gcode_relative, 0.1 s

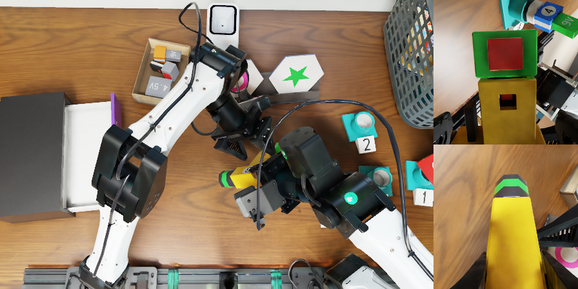R 206 -65 187, 32 47 -83, 70 47 53, 36. L 261 -63 172, -53 -58 -62, -13 -67 73, 74. Camera 26 34 900, 33 -2 -94, 0 -100 2

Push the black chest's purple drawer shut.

T1 G91 G1 X0.0 Y0.0 Z0.0 A0.0 B0.0 C0.0 S0.0
T2 G91 G1 X6.0 Y11.5 Z1.9 A1.3 B-1.6 C2.6 S74.7
